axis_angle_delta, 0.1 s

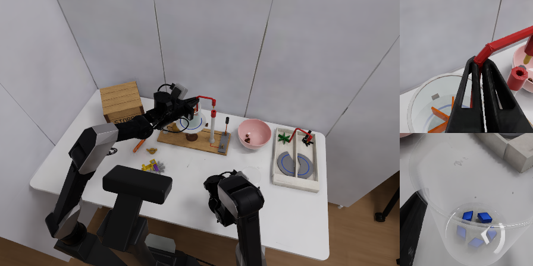R 321 -280 64, 78 -55 -29, -57 -82 1, 83. L 505 -24 270, 85 -50 -18, -51 -86 0, 7. Camera -138 -195 965, 57 14 -81, 24 -97 0

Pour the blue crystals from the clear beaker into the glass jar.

right position: 0.1 -0.1 0.1; rotation: 0.95 -0.31 0.03 0.5; gripper: 4.2
left position: 0.1 0.1 -2.0; rotation: 0.61 0.70 0.37 0.6; gripper: 0.0
